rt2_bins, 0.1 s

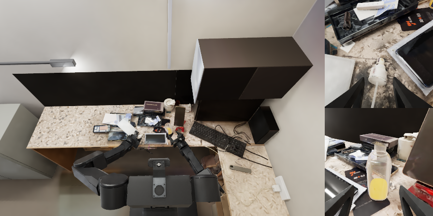R 471 -91 66, 86 51 -6, 51 -86 1, 64. L 465 182 26, 68 -40 -61, -57 -82 -10, 42. Camera -135 -27 1310, 57 1 -82, -1 -100 -2

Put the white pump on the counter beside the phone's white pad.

0 122 123 132 126 133 128 87 124 132 137 129 127 128 136
